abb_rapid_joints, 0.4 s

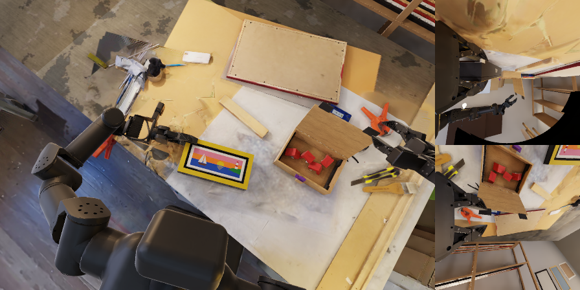R joints 17 -110 -9 -83 -36 -18 39, 583 -436 278, 65 36 -67, 73 -6 68, 46. L joints -26 55 -34 -82 117 69 -25, 390 136 60, 14 -98 -14, 2 -14 99, 57. Camera 158 -38 957, 27 9 -96, 36 -93 1
T_ROB_R: MoveAbsJ [16.6,-109.9,-8.8,-83.0,-35.9,-17.7,39.0], vmax, fine, tool0;
T_ROB_R: g_MoveTo 45.9;
T_ROB_L: MoveAbsJ [-26.1,54.6,-33.8,-81.6,116.8,69.0,-24.7], vmax, fine, tool0;
T_ROB_L: g_MoveTo 56.6;

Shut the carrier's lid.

T_ROB_R: MoveAbsJ [19.9,-109.6,-8.7,-83.4,-34.8,-18.5,35.5], vmax, fine, tool0;
T_ROB_R: g_MoveTo 46.3;
T_ROB_L: g_MoveTo 15.4;
